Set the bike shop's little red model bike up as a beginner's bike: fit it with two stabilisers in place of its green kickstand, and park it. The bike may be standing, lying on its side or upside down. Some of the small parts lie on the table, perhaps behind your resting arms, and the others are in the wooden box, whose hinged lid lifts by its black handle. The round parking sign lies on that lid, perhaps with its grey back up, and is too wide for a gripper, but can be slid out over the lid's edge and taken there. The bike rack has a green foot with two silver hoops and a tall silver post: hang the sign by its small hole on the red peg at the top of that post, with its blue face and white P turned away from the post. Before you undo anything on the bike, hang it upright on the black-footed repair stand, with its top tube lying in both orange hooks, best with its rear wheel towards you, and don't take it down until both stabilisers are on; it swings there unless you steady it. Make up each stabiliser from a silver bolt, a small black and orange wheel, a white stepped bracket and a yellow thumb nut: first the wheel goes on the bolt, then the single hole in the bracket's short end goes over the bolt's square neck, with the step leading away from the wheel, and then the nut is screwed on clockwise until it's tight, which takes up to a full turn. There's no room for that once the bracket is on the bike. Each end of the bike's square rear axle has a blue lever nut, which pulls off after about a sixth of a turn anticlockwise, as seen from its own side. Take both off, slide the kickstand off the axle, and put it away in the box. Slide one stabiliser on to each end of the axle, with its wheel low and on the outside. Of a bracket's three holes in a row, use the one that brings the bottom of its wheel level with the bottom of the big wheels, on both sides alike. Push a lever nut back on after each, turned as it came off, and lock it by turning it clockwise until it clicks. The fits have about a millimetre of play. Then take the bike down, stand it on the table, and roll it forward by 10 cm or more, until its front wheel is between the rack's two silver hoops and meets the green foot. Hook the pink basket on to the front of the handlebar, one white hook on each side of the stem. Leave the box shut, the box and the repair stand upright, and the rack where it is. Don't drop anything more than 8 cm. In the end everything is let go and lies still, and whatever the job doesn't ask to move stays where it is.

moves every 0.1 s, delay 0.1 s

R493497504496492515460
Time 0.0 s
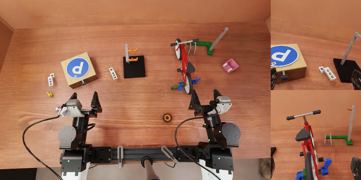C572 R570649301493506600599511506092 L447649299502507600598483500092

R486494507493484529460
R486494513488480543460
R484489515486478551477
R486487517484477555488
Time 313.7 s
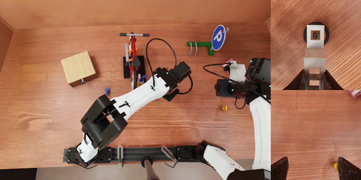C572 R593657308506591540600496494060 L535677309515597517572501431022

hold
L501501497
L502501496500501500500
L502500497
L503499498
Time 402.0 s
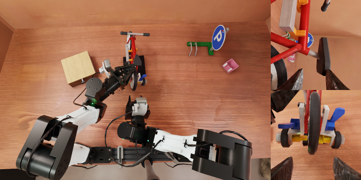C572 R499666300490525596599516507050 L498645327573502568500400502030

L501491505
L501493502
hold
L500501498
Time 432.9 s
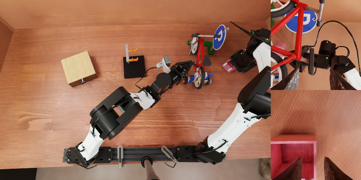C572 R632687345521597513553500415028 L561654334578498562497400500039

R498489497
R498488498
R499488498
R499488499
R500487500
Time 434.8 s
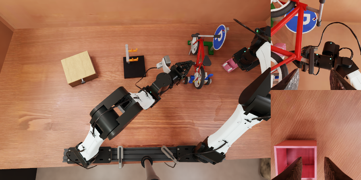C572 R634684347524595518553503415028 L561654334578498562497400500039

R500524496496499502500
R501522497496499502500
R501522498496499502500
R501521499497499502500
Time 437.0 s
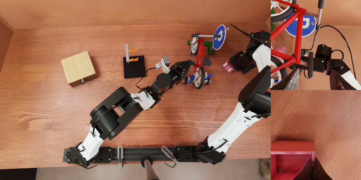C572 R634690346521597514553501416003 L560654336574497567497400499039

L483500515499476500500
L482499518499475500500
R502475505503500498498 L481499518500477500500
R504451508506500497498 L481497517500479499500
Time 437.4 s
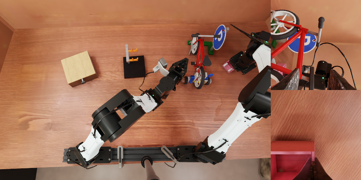C572 R634690345521597514553501415003 L555655339556498583497400499039

R498429510511499499498 L488496513501485499500
R492415510515498502498 L494496509501490499500
R484399508522497506498 L500496506501494499500
R480391508527496509498 L503496504501497499500
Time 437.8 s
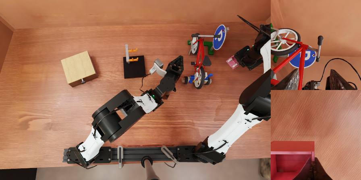C572 R633675346519596519554505416003 L550655342547498588497400499039

R476389505529496510498 L505496503
R473390504529495511498 L506497502
R471394502528495512498 L505498501
R470396501528494512498 L503500500
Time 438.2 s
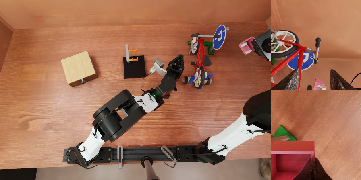C572 R629643347511590543555530422003 L551653343545497589496400498039

R463409510525488507498
R455421519522481502498
R445461533512471488498
R437500548504462475498
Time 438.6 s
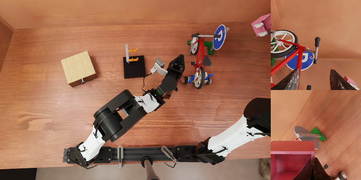C572 R621615350504577564561548438003 L551653343545496589496400498039

R434540554494459468498
R440559550489461465498
R451565542488467467498
R458562537490471469498
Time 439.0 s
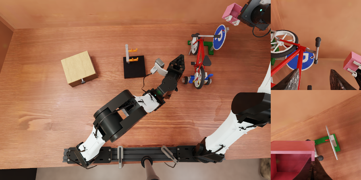C572 R597623370499575566594522476003 L551653343545497589496400498039

R471553527492479477498
R481548519493485484498
R491545509494491491498
R496545503495495495498
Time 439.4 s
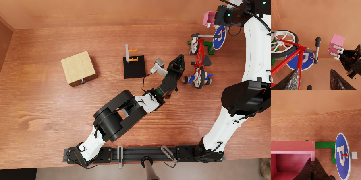C572 R590634378501577563600504493003 L551653343545497589496400498039

R495535498495497497498
R495520495496498499498
R494504497
R494502497
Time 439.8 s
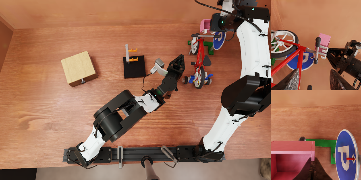C572 R590644379502580560600501495003 L551653343545497589496400498039

R494502497
R494502497
R494500497
R495498498
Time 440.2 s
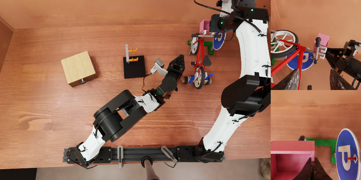C572 R590645379502580559600501496003 L551653343545497589496400498039

R496495498
R499493499
R500492499
R500492499
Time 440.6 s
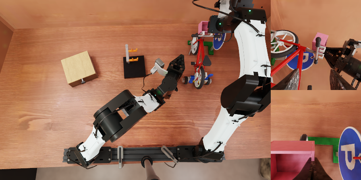C572 R589646378501581559600501497003 L551654343545497589496400498039

R500495500
R500498500
hold
hold
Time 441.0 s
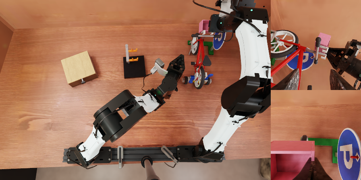C572 R589644378502580560600501497003 L551654343545497589496400498039

hold
R500504499
R500505498500501499498
R500508496
R500507496
R499504497
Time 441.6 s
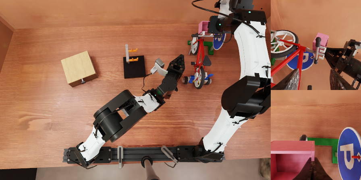C572 R589646378502580560600500496003 L551654343545497589496400498039

R500501498
hold
hold
hold
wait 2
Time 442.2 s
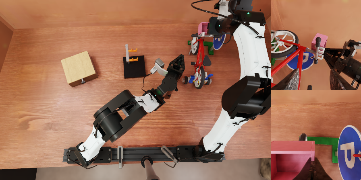C572 R589646377503580560600500496003 L551654343545497589496400498039

R499504500
R499510501
R499511501
R499510501
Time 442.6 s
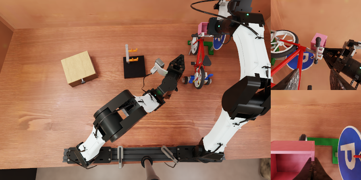C572 R588648377503580560600499496003 L551654343545497589496400498039

R500506502
R500506502
R500507502
R500507502
R500507501
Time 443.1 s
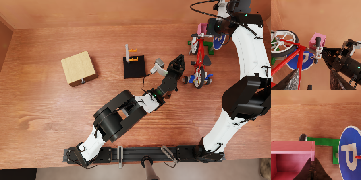C572 R588648378503579561600499496003 L551654343545497589496400498039

R500507501
R500507501
R500507501
R500507501
R500507501
R500507501
R500507501
R500506501
R500506501
R500506501
R500505501
R500502500
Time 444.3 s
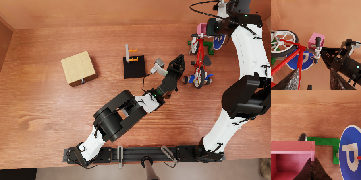C572 R588649378503580560600499496003 L551654343545497589496400498039

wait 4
R500493503502500500498
R500487505503500500498
R500490506
R500493507
R500496506501500500498
R500499506
R501499506
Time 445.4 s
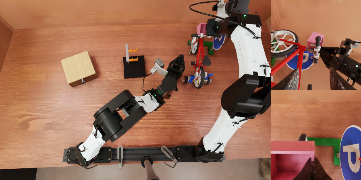C572 R588650379503580560600500496003 L551654343545497589496400498039

R501499504
R501499504
R501499504
R501499504
R501499504
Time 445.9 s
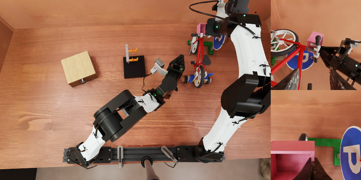C572 R588650379503580560600500496003 L551654343545497589496400498039

R501498503
R501499502
hold
hold
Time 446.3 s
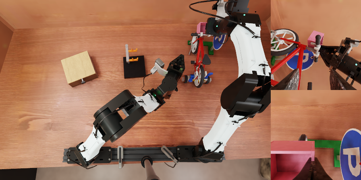C572 R588650380503579561600500496003 L551654343545497589496400498039

hold
R500500500500499500524
R500500500500499500524
R500499500500499500516
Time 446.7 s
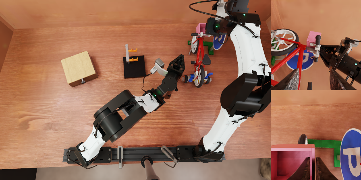C572 R588651380503580560600500496025 L551654343545497589496400498039

R500495500
R503487498
R506482497501501500500
R505477497
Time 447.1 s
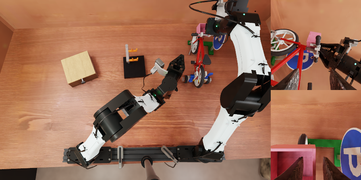C572 R588649380503580560600500496026 L551654343545497589496400498039

R503475496
R502468491
R501462486502500500500
R501463486
